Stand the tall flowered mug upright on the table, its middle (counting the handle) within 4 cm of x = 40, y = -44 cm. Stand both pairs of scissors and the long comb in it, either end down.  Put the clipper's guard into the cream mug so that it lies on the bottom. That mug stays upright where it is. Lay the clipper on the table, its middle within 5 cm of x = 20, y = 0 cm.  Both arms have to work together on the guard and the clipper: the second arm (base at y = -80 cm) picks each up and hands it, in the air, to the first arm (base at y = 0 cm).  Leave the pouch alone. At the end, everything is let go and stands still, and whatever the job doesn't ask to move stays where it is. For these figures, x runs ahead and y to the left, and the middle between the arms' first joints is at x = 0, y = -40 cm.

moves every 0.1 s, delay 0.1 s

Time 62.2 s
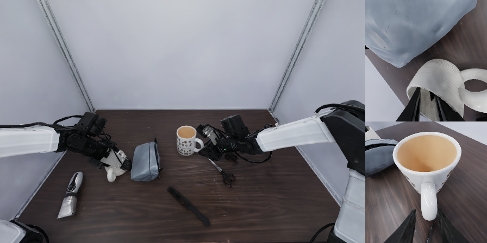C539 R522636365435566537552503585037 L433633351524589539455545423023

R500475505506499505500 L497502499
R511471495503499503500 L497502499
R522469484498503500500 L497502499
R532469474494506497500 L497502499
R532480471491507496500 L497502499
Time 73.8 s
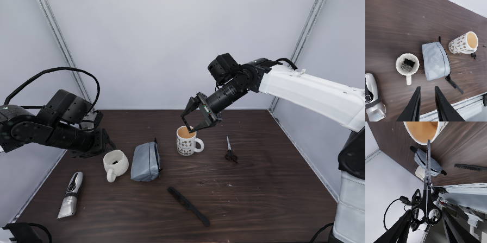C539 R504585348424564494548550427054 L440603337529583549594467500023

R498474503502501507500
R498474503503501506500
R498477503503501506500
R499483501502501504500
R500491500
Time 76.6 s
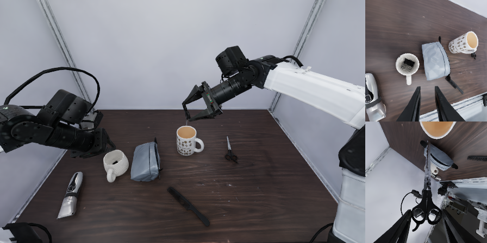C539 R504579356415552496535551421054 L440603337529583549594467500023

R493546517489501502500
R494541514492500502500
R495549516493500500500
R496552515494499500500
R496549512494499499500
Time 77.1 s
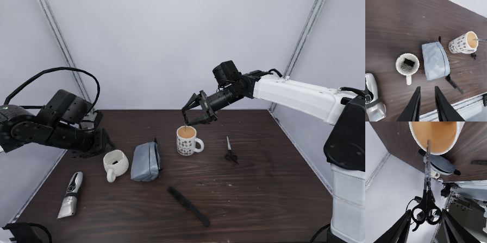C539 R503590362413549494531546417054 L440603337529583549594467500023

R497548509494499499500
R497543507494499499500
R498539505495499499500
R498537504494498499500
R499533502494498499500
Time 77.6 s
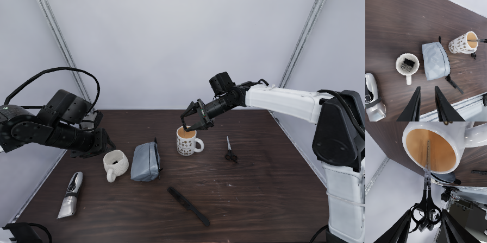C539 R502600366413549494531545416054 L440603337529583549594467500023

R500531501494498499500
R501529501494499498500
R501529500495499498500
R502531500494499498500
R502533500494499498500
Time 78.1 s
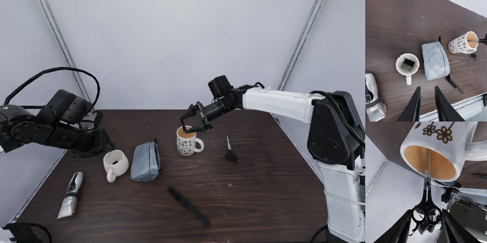C539 R502603367413549494531544416054 L440603337529583549594467500023

R502532499493499498500
R502529498494498498500
R501526497494498498500
R501523496494498498500
R501522496495498498500
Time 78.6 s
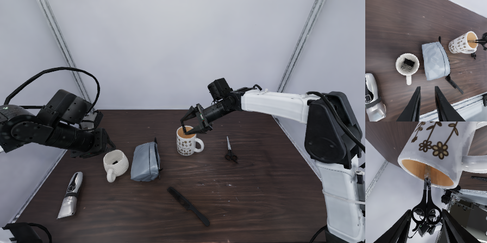C539 R502606368413550494531543415054 L440603337529583549594467500023

R501521496495498498500
R501520496495498498500
R502514496496499499500
R502508497
R502501498
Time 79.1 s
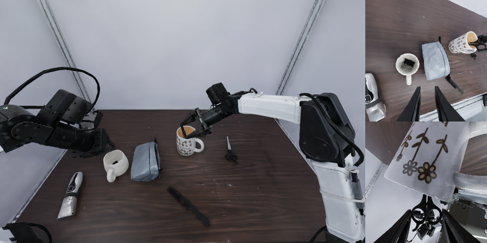C539 R502612368414550490532539414054 L440603337529583549594467500023

R500497499
R500498499
R500498499
R500498499
R500498499
R500498499
R500498499
R500498499
R500498499
R500498500
R500498499
R500498500
R500498499
R500498500
R500498500
R500498500
R500498499500500500514
R500498499500500500514
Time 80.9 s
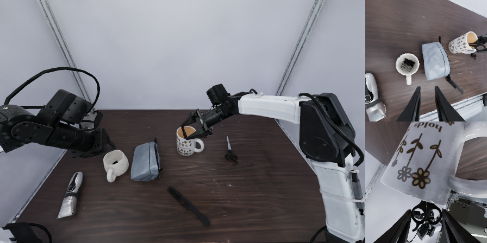C539 R502612367414550490532538413055 L440603337529583549594467500023

R500498500500500500511
R500498500
R500498500
R500498500
R513491498500499499500
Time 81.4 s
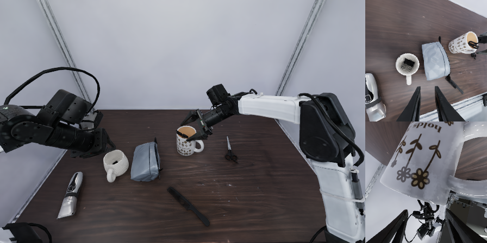C539 R502612367414550490533538413067 L440603337529583549594467500023

R526484495499498497500
R528482496499498497500
R535482504507498494500
R537484510516497491500
R534496509521496486500
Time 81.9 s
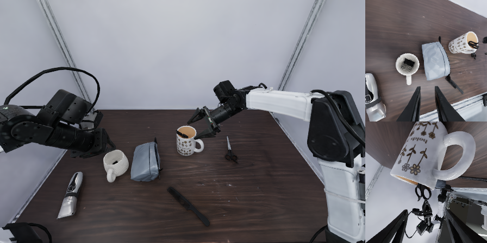C539 R511608366416553488535536413067 L440603337529583549594467500023

R531506509524496482500
R527514506524495479500
R526522504523493476500
R528527501522492474500
R530530499521491473500
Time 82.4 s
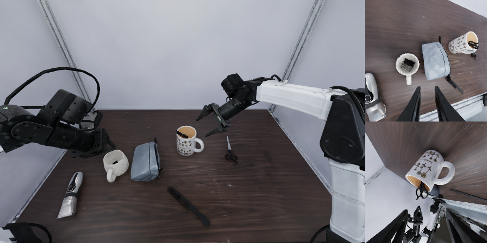C539 R521607368427568500547550427067 L440603337529583549594467500023

R531529497520490473500
R530526497519488473500
R530524497519487473500
R532524498518486472500
R534525497517486471505
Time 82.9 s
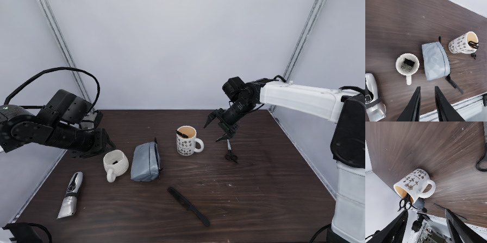C539 R530615366447584508568548445067 L440603337529583549594467500023

R534523497516485471505
R536523497515485471500
R536522497514484471500
R537521497513484471500
R536519498512484472500
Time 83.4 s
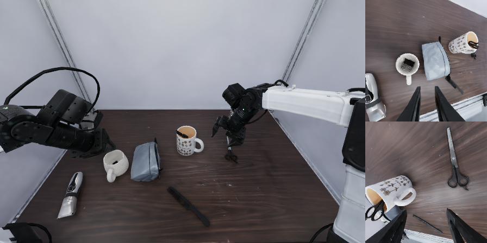C539 R541621363469594515587534465071 L440603337529583549594467500023

R528514501510487477500
R525512502508489480500
R521510502507490482500
R521511500506491483500
R518509500506492484500
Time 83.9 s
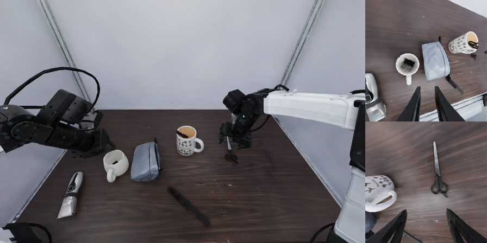C539 R549626361487597519596517480071 L440603337529583549594467500023

R515507502506493486500
R513505503505494488500
R512505502505495489500
R512505501504495489500
R512505500504495489500
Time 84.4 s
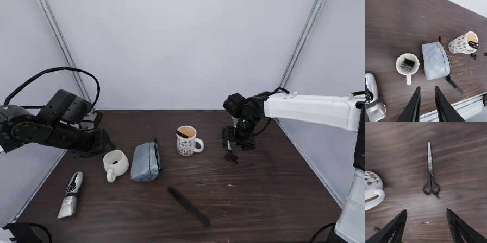C539 R553627359495598520599508487071 L440603337529583549594467500023

R509504502504496491500
R508504503503497492500
R506503504503498493500
R505503505503499494500
R505503504503499494500
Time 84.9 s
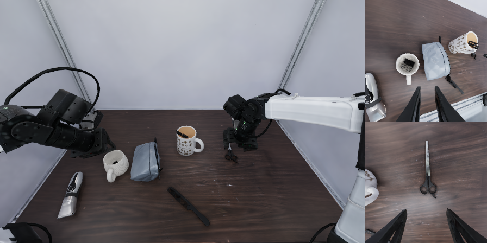C539 R554628359498598521599505490071 L440603337529583549594467500023

R505503504503499494500
R504503504503499495500
R503503503502500497500
R502503503
R501503502
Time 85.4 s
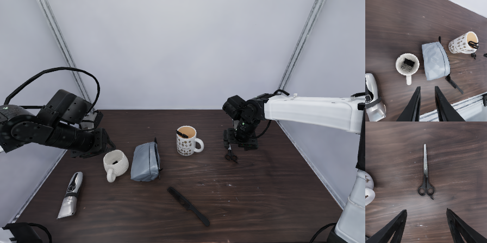C539 R556628359502597524600501491071 L440603337529583549594467500023

R500502501
R499503500
R499502500
R499502500
R500502499
R500502499
R500502499
R500502499
R500502499
R500502499
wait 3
R496514507502499501500
R492527515504498503500
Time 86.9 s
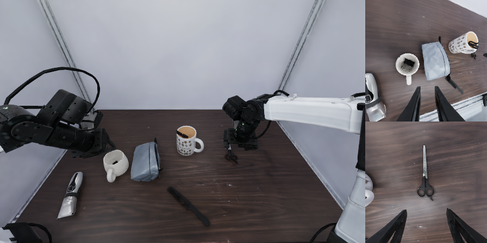C539 R556628360502597525600500491071 L440603337529583549594467500023

R492527515504498503500
R494532514503498502500
R496531512503498502500
R497528510503499502500
R500528503500499500500
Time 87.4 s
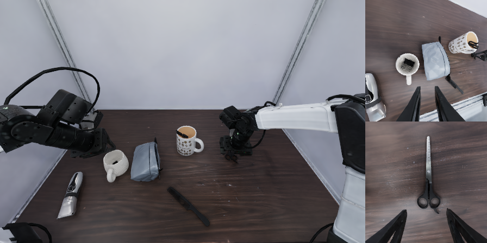C539 R554641362501597525600501492071 L440603337529583549594467500023

R502524500499499499500
R501514501
R501508501
R502508500
R503508499
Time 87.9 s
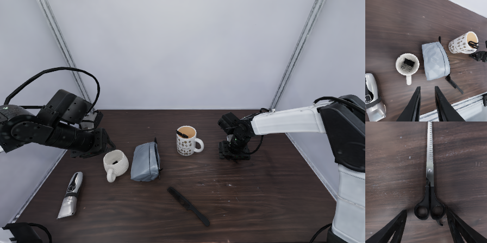C539 R554647362501597525600501493071 L440603337529583549594467500023

R503508499499499499494
R503508498499499499494
R503508498499499499488
R503508498498500499488
R503508497498500499488
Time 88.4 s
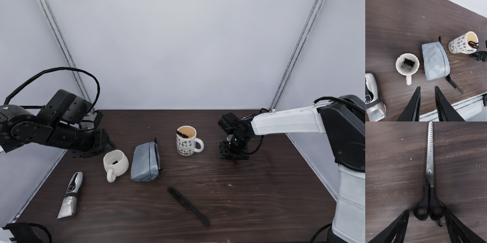C539 R554647362501597526600501493061 L440603337529583549594467500023

R503508496497500499488
R503508496497500499488
R503508496497500499494
R503508496497500499494
R507494489494500498494
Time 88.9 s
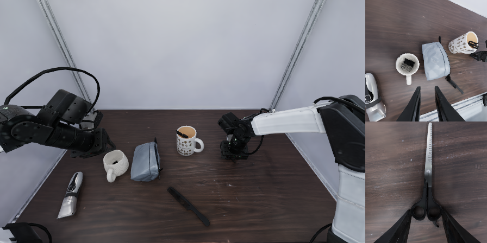C539 R554647363501596526600501493054 L440603337529583549594467500023

R510481483491500496504
R500461479488504501500
R489441477485509507500
R472430482486513515500
R461427486488517520500
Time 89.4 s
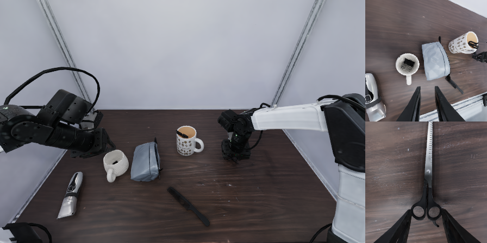C539 R553641359501599515600501491054 L440603337529583549594467500023

R459431484488518521500
R457436480486518521500
R456439479486518521500
R456442480485518521500
R456445481484518520500
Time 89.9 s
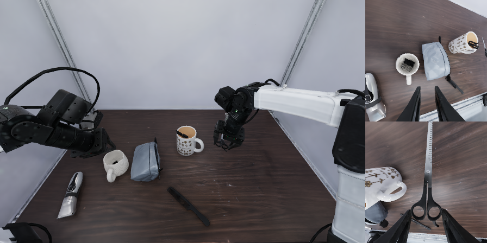C539 R538620358479597507593522471054 L440603337529583549594467500023

R456445481483517520500
R455444482484517520500
R455442481484517521500
R456441480484517521500
R456441480483517521500
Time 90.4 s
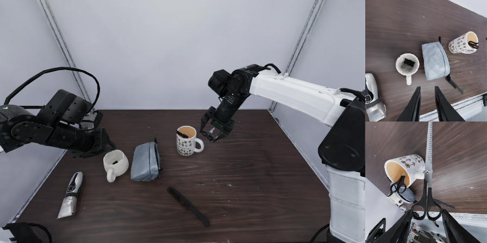C539 R522605355458591499579537451054 L440603337529583549594467500023

R456440481483517522500
R456440482483517522500
R456439483484516523500
R455437485485516524500
R457439485489512522500
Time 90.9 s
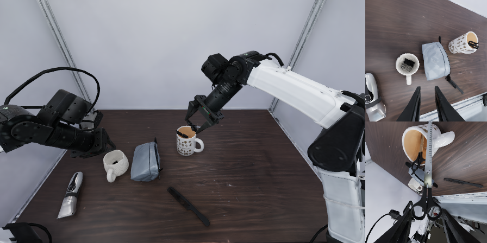C539 R507589352438579496559542431054 L440603337529583549594467500023

R460441486492509521500
R472452489496506516500
R483464492498503512500
R491471495499502509500
R494473496501501508500
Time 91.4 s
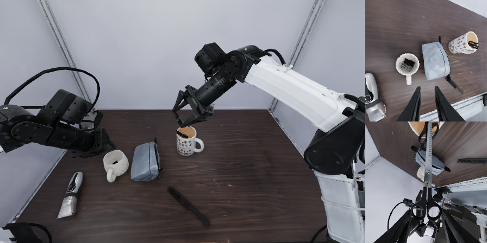C539 R497580349428570496545542422054 L440603337529583549594467500023

R495473496501500508500
R495473496502500508500
R496475495502499507500
R497479496502499505500
R499484496502499503500
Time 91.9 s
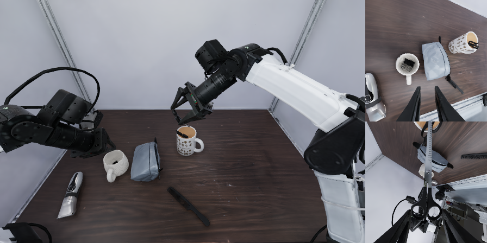C539 R495577349425566496543544421054 L440603337529583549594467500023

R501490496
R502501496
R503504497
R503504498
R503504498
R503504498
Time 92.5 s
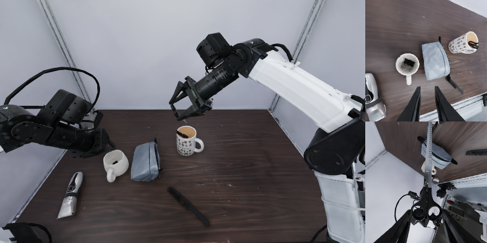C539 R495573348423564497542547422054 L440603337529583549594467500023

R502503499
R502503499
R502502499
R501501500
hold
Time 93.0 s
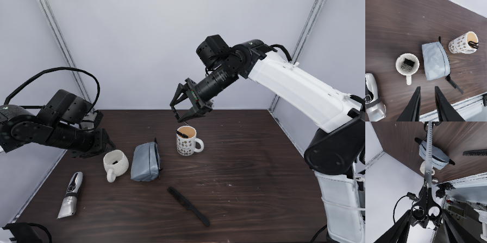C539 R495574348424565496542545421054 L440603337529583549594467500023

R500496501
R500496501
R500496501
R500496501
R500496501
R499499507498499508500
R499502514494498515500
R504514522489498517500
R507521531486499518500
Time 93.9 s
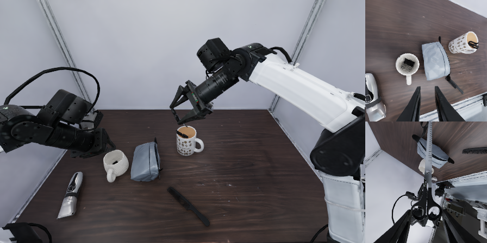C539 R495576347422562492542544421054 L440603337529583549594467500023

R507522532488500516500
R507526528489500513500
R505530523491500510500
R506534522492500508500
R508542522493500505500
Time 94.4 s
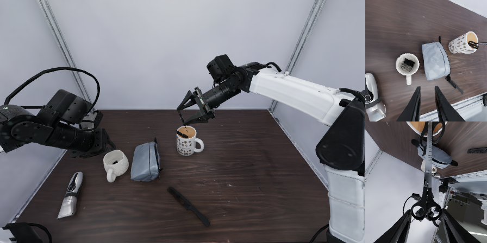C539 R500584357414550488535539415054 L440603337529583549594467500023

R509549521495500503500
R507550519496499502500
R506553516496499501500
R505549514496498501500
R505545513496499501500
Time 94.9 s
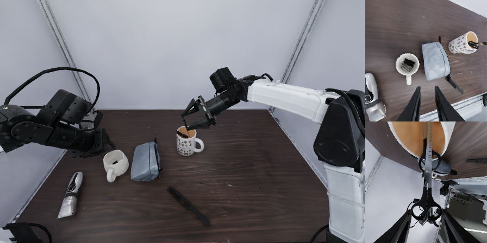C539 R503595362413548488533537413054 L440603337529583549594467500023

R505540512496499501500
R505535509496499501500
R505533508495499501500
R505532507495499501500
R505533506495499500500
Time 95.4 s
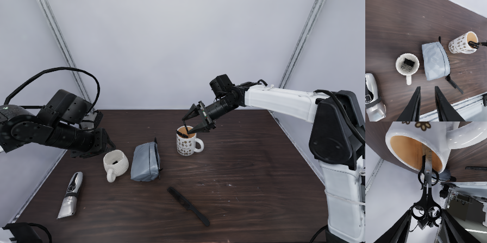C539 R504601364413548488533537413054 L440603337529583549594467500023

R505534506494499500500
R505534506494499500500
R506534506494499500500
R506530505494499500500
R505527504494499500500
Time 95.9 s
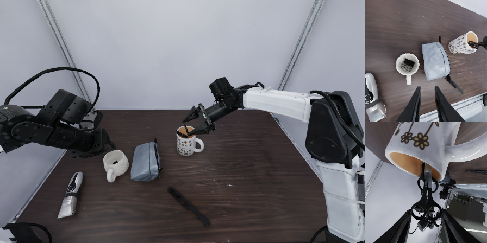C539 R504605365414549487533536413054 L440603337529583549594467500023

R504525502494499500500
R504524502495499501500
R504523502495499501500
R504524502495499501500
R504521502495500500500
